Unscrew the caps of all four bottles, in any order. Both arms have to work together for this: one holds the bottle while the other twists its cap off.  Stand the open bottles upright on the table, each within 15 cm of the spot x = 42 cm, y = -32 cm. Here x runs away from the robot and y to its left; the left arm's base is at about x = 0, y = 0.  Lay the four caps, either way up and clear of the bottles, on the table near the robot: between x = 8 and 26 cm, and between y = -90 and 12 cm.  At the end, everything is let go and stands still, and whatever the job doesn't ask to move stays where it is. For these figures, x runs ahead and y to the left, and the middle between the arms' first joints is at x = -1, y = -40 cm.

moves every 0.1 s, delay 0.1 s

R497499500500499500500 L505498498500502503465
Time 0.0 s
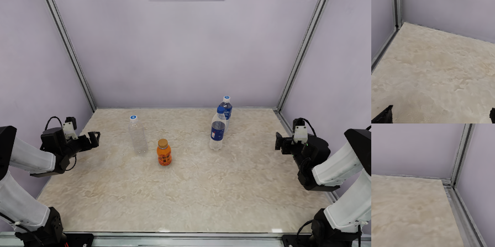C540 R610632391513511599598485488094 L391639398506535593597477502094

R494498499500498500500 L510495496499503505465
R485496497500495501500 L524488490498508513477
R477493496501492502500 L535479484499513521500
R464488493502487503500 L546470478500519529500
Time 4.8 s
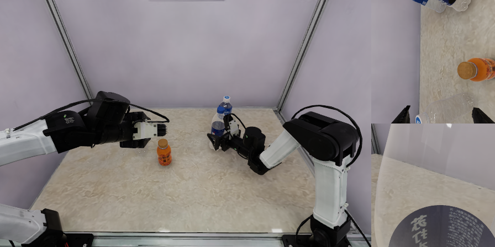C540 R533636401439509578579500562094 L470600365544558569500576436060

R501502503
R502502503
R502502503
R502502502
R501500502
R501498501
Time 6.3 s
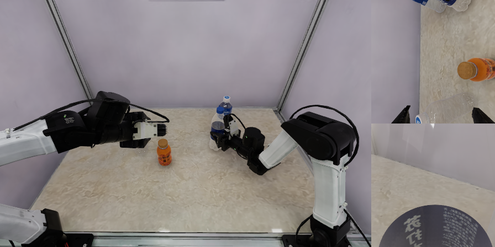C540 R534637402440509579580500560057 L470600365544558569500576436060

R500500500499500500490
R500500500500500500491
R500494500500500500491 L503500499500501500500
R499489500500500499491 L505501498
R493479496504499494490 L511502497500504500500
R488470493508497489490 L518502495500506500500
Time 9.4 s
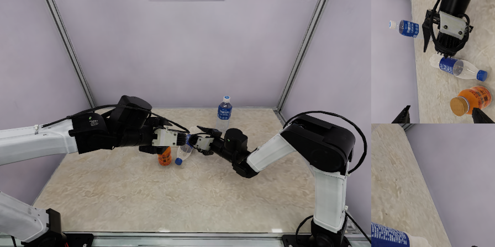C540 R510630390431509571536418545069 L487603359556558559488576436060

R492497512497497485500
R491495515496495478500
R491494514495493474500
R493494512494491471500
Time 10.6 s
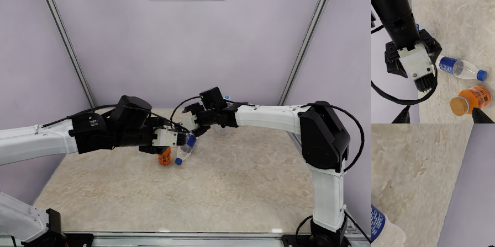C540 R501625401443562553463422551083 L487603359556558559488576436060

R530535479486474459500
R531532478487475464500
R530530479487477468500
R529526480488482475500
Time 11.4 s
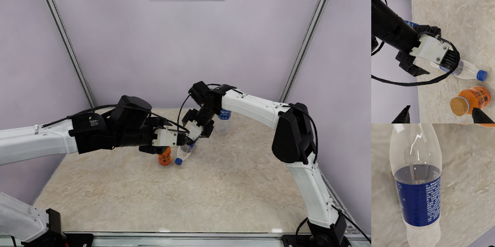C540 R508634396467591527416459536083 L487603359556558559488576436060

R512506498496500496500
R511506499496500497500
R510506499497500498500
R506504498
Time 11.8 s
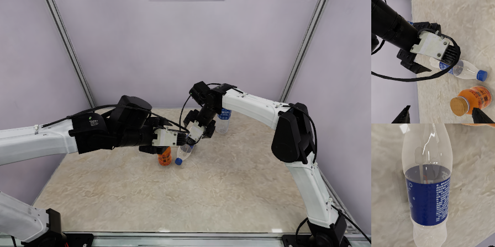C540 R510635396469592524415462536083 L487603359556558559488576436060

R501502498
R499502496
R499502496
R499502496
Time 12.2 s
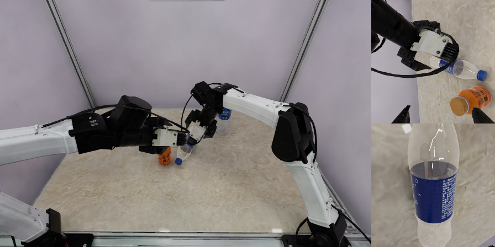C540 R511635396470592524415463537083 L487603359556558559488576436060

R498500497
R498498498
R497496499
R498496500
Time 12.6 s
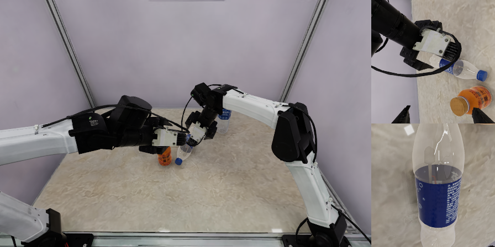C540 R512637395471593522414464537083 L487603359556558559488576436060

R498495501
R499495501
R496501503501500500500
R493508505
R487522509500500499500
R482536513500500497500
R478549515499500496500
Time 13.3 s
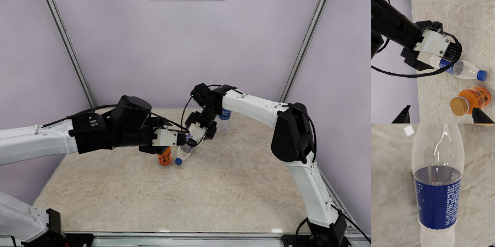C540 R511638396471593522414464537083 L487603359556558559488576436060

R478556512498500495500
R483546509499500495500
R486534509501501496500
R491520508503502498500
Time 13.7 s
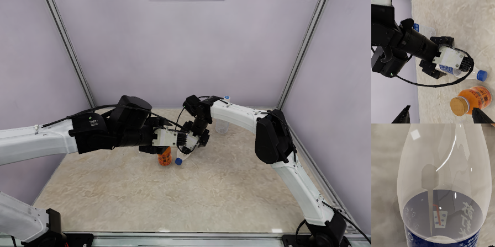C540 R505654398474595517412469537083 L487603359556558559488576436060

R493513507503502498500
R495509506503502499500
R497509504502502498500
R497509504501502498500
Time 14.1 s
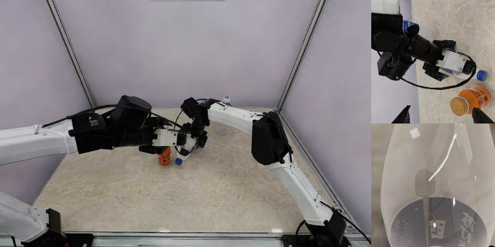C540 R504656399474595519412469536083 L487603359556558559488576436060

R498509503501502498500
R498509503501502498500
R499509502501502498500
R499509502
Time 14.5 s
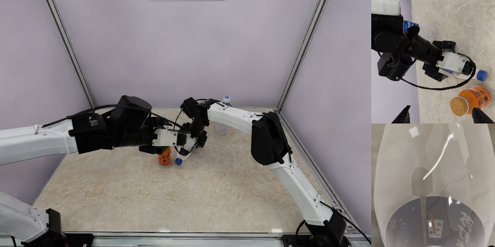C540 R503656400474595519412469536083 L487603359556558559488576436060

R499506502
R499502502
R500498502
R499497502
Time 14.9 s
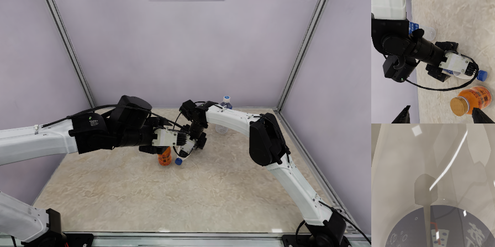C540 R503659400477595520412470537083 L487603359556558559488576436060

R500497501
R500497500
R500498500
R500498500
R500498500
R500498500
R500498500
R500498499499500500463
R500498500500500500463
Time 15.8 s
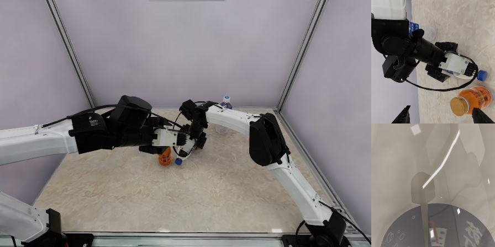C540 R503659400476595521412470537077 L487603359556558559488576436060

R500498499499500500475
R502501498499500499491
R502501498499500499491
R502502498499500499491
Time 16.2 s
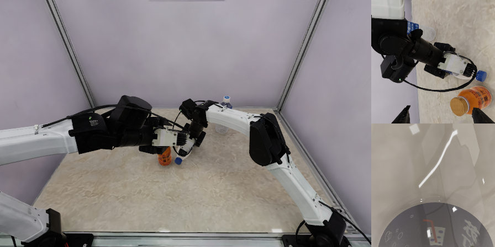C540 R503658400476595521412469537056 L487603359556558559488576436060

R504495498499500500490
R505488498499500501490 L499500500
R512470499500501507490 L498498500
R518451500500503514490 L496497500
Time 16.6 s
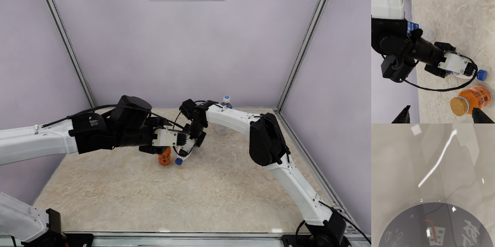C540 R503658400476595520412470537056 L487602359556558559488576436060

R521435505503507525490 L494494500500499499500
R520420517507512535490 L492492500
R508421523513518540490 L491490499
R494429524516521541490 L489490499
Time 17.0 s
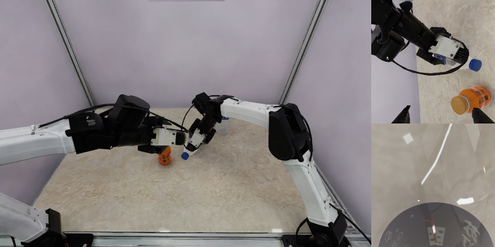C540 R513646398464591521421458545056 L486601359556558559489576436060

R480441518517523540490 L487489500498499500500
R473447513517524540490 L486487501
R470449506517524541490 L485485503
R470446501517524542490 L485487503499498499500
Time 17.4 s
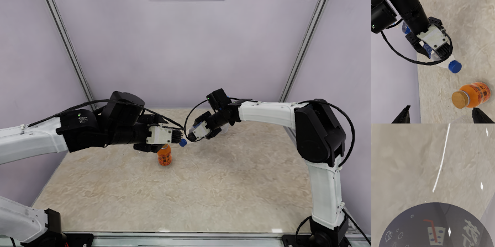C540 R512637401447575540449434555056 L484598358556558559489576436060

R472444496517523544490 L486489503
R476442494516523547490 L488491502
R480443491514520548490 L489492503
R484443489513518550490 L490492503499499500500
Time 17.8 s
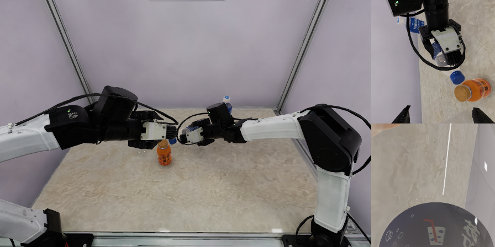C540 R505634395437553557482419556056 L481595358556557560491576436060

R488443491512514547490 L491493503
R493442492511512544490 L492493503
R496445496510509537490 L494494503
R500454498509507530490 L494495503
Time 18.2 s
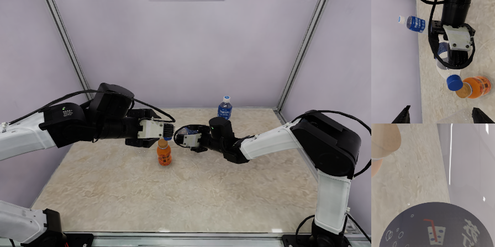C540 R500629390431529566516416552056 L479594358556558559491576435060

R502464500507505521490 L495496503
R503474501506503515490 L496496503
R503482500505503510490 L496496503
R503486500504502507490 L497496504
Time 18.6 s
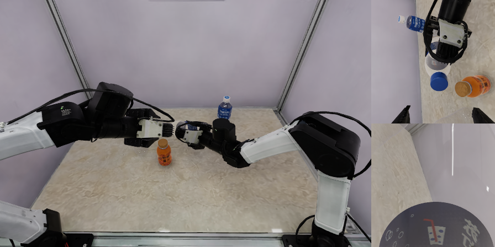C540 R499622390430514570531418548056 L479593358556558559491575435060

R503490499504502506490 L497497503
R503492499503501505490 L498498502
R501491500503501504490
R500492500502500503490
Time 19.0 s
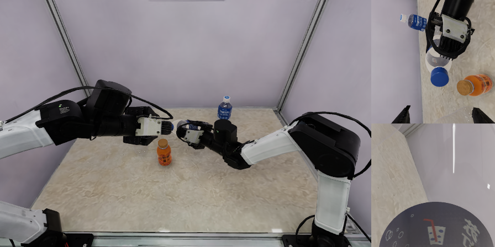C540 R500621390430511571535418546056 L478592359556558560491575435060

R500494500
R499497500
hold
hold
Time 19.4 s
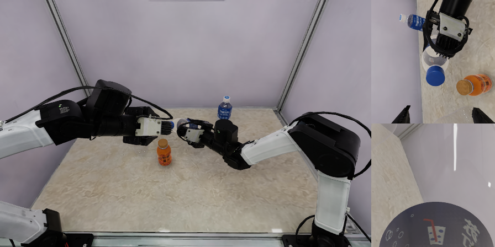C540 R500619390430508571537418545056 L478592359556558559491575435060

hold
L503503504499499499500
L505506507
L511512514
L517518521
L523523526
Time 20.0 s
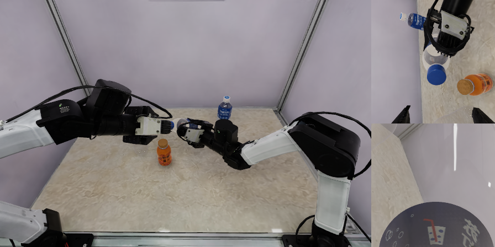C540 R500619390430508571537418545056 L478593360555558560492575434060

L525525528
L523520524
L520514519
L515508513
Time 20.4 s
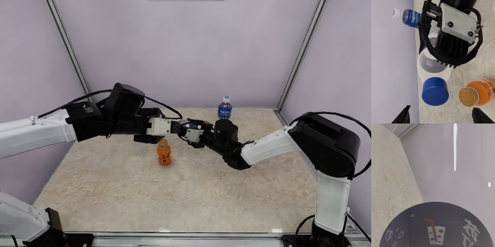C540 R500619390430508571537418545056 L483600367554560559491574433060

L511504508
L508503506
L507504505
R500498500 L506505504
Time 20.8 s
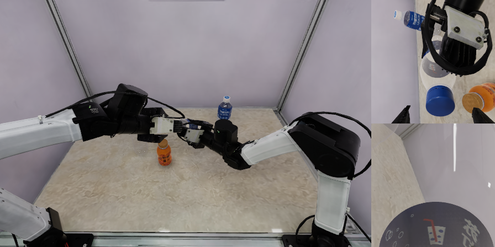C540 R500620390430509571536418545056 L484600368555559559492574434060

R500498500 L506505504
R500498500 L505506503
R500498500 L504506502
R500498500 L502504501
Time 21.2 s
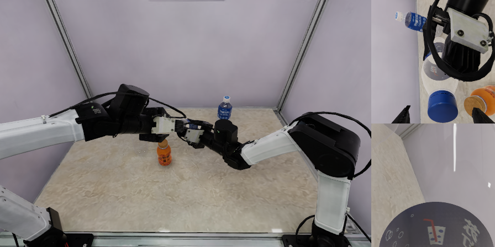C540 R500620390430509571536418545056 L486601369556558559493575434060

L500503500
R500498500 L499503499
R500498500 L499503499
L499503499
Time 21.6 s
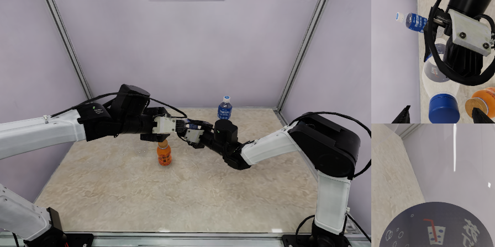C540 R500620390430509571536418545056 L486601370556557560493575434060

R500498500 L499503499
L499503499
L499503499
L499503499
L499503499
L499503499499499501460
L499502499499499501460
L499501499499499501474
L499501499499499501491
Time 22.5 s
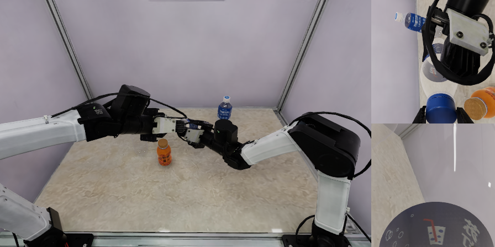C540 R500620390431509571536419545056 L486601370556558559493575434029

L499501499499499501491
L499501499499499501491
L499501499487487487490
L499501499475475473490
L499501499465464461490
L500500499459458454490
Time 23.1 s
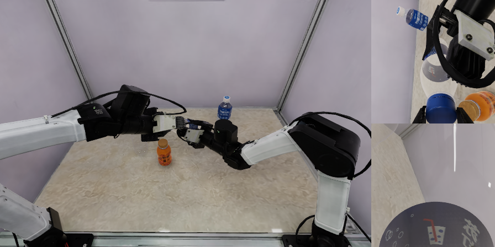C540 R500620390430509571536419545056 L486601370556558559502570429029

L499500499456455451490
R500498500 L500500498455453450490
R500498500 L500500498454453449490
R500498500 L499499498454453449490
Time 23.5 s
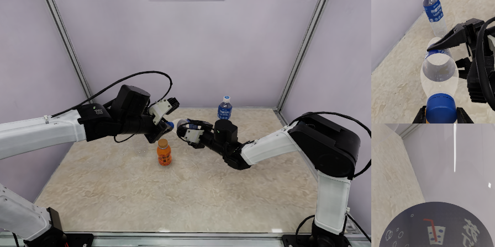C540 R500620390430509571536418545056 L486601370556558559555528421029

L499499499454452449490
R500498500 L499499498454452449490
L498496496466465462490
R499497500 L496494494478477475490
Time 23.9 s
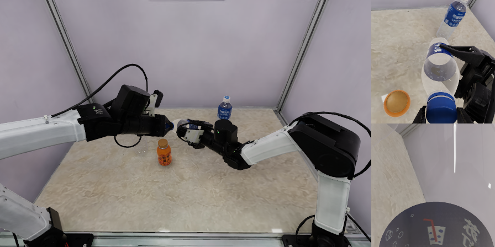C540 R501620390431510572535418545056 L485602370555557560583462460029

R499496499 L493490490488489487490
R498495499 L489485485494494493490
R499496499 L487483485497497496490
R501497501 L486483484
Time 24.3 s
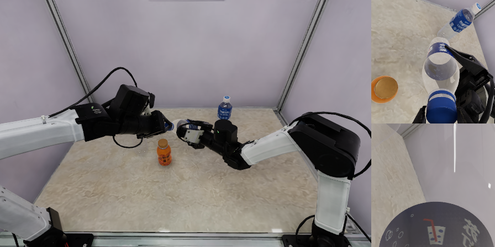C540 R500620389430509571535418545056 L484601369555558560581445478029

R503500503 L488486489
R503502503 L492490492
R502505502 L495490496
R502506502 L497489497
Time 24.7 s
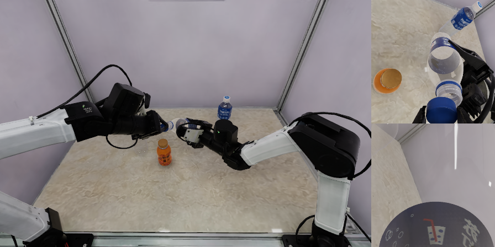C540 R499618389429506570537418544056 L481600366555559559581445480029

R502505502 L498488498502499498490
R501505501 L498487498503499498490
R501505501 L499487499503500497490
R501505501 L499487500503500497490
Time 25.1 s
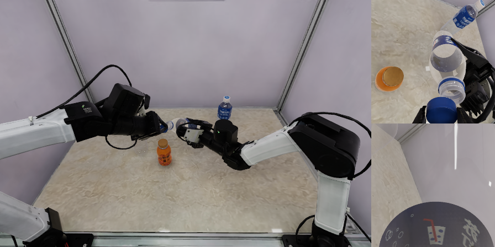C540 R499618389429506570537418544056 L481600365554560559582445481029

R501504501 L499490501502500498490
R501503500 L501495502
L502498502
L502498502
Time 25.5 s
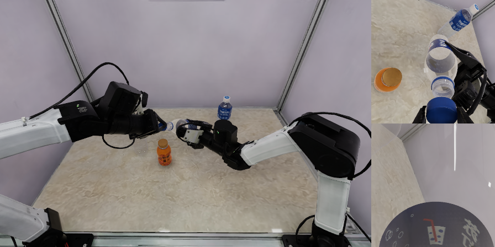C540 R499619389429508570536419546056 L480597365555558560580444480029

L501500502
L501501502
L501502501
L502502501
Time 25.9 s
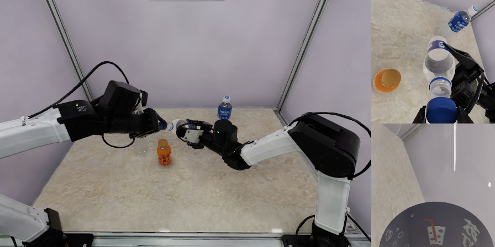C540 R499620389430508570536419546056 L480597365555558560580444480029

L502502501
L501502501
L501502501
L501502500
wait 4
R497500505498501502490 L501506496499502503490
R495502510496501504490 L501513493498504507490
R487504524488503510490 L501532484495511516490
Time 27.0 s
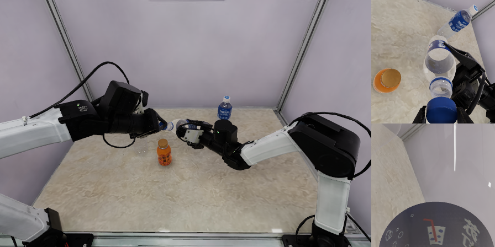C540 R500620389430508570536419546056 L481597365555558560580444480029

R480511536481504515490 L501549475491516526490
R472525549472504521490 L500568467486523534490
R469541555465504523490 L499578461483526539490
R468548557461503526490 L496585458480529541490
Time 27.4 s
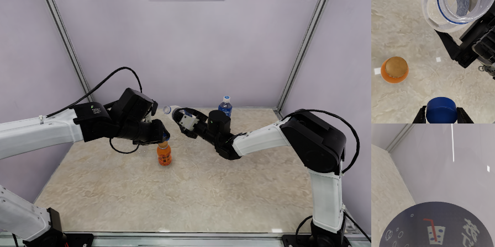C540 R494614401432502573552432551056 L483610361548572549588460473029

R467547557461503529490 L493585455479530541490
R468544552462502530490 L491582454477531539490
R469544547464501530490 L488579454476532537490
R476549535469500523490 L486573458478528531490
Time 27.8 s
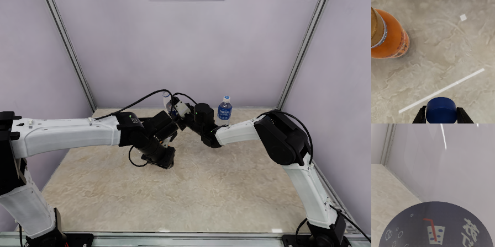C540 R486619418434504575569462562056 L485632353529592527589485456029

R482554525474499518490 L485567462480524526490
R488556512481498510490 L485552470485516518490
R491553506486498506490 L487539477489511512490
R494544501490498502490 L488525483492506507490
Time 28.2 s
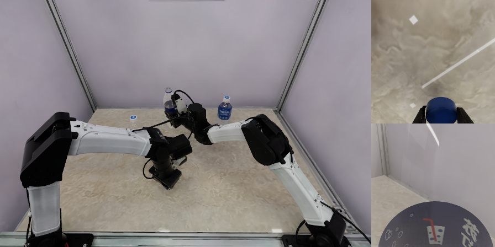C540 R481628428435505575575494566056 L484655344506600506578499437029

R495533500494498501490 L488518487494504505490
R495523499496498501490 L488514487494503505490
R495520499497498501490 L487512487494502505490
R496519499497498500490 L487510487494502505490
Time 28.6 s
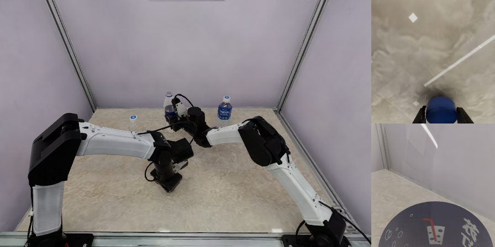C540 R480633428434508575575498566056 L484658344505600505576499435029

R496519499498498500490 L487509487494502505490
R496519500 L486509487494502505490
R496520500 L486509487494501505490
R496519500 L487508488495501505490
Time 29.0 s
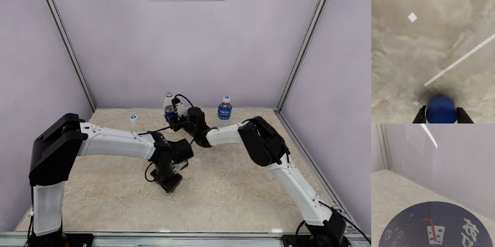C540 R480633428434508575575499566056 L484659344505600505575499434029

R498513499 L489505491496500504490
R499503499 L493502494498500503490
L494501495498500502490
L494501495498500502490
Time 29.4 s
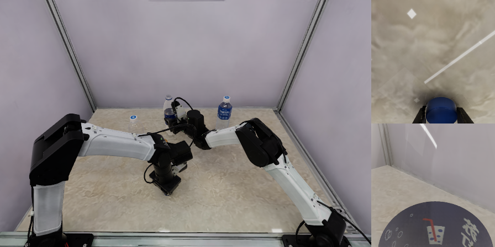C540 R479637428433509574574500567056 L483661342504600502575499434029

L494501495498500502490
L494501495498500502490
L494501495498500502490
L494501495498500502490
L494501495498500502490
L494501495498500502490
L494501495498500503490
L494501495498500503490
